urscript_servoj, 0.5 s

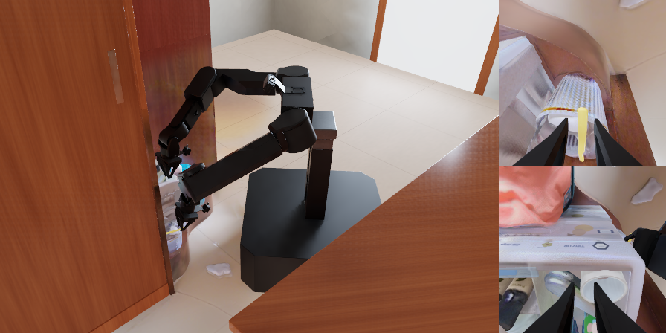R joints -87 5 113 -72 78 18 -57, 619 43 282, 10 10 -99, -73 68 -1, 20. L joints 67 -23 -113 78 -4 -49 -29, 555 156 102, 31 10 -95, -55 83 -9, 26. Torso joints 300. Base. Camera 171 1504 1344, 6 -82 -56, -100 -7 0
servoj([-1.5154, 0.0843, 1.9793, -1.2527, 1.3565, 0.3148, -1.0030]) # right
rq_move(205) # right
servoj([1.1658, -0.4045, -1.9740, 1.3615, -0.0766, -0.8636, -0.5090]) # left
rq_move(188) # left
set_torso([0.300])
set_base([0.000, 0.000, 0.0000])

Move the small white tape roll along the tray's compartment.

servoj([-1.5144, 0.0856, 1.9780, -1.2527, 1.3538, 0.3143, -1.0022]) # right
rq_move(255) # right
servoj([1.1658, -0.3998, -1.9734, 1.3601, -0.0727, -0.8629, -0.5101]) # left
rq_move(183) # left
set_base([0.000, 0.000, 0.0005])
